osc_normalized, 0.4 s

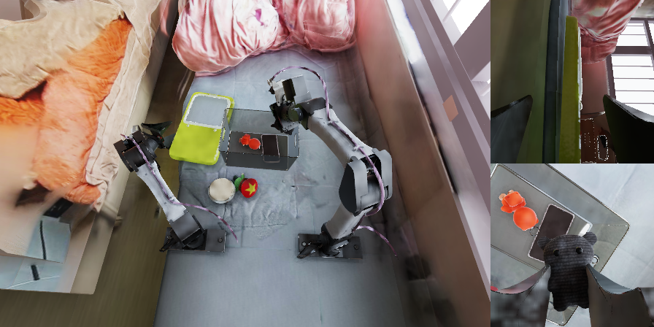R 390 -65 182, 58 25 -78, 50 -86 10, 37. L 473 408 9, 93 -37 0, 1 2 100, 86. Camera -195 39 940, 48 3 -88, 5 -100 -1

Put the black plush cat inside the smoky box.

[0.040, 0.103, -0.061, -0.042, 0.040, -0.427, 0.49, 0.000, 0.000, 0.000, 0.000, 0.000, 0.000, -1.00]
